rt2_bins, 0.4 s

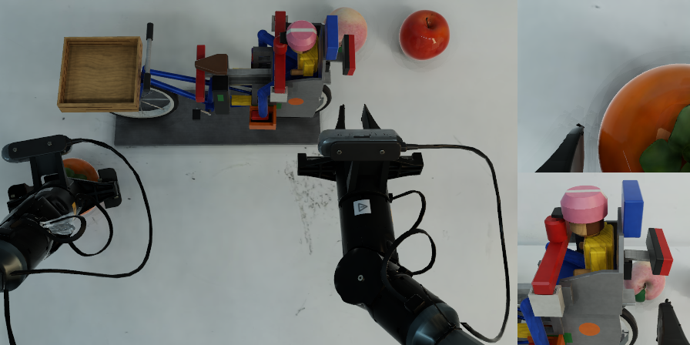R 431 -118 218, 96 3 -27, 3 -100 0, 22. L 391 274 39, 49 11 -86, 22 -98 0, 96. Camera 96 -8 934, 34 1 -94, 2 -100 0

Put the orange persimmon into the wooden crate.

0 128 128 129 128 128 128 202 128 128 128 128 129 128 22
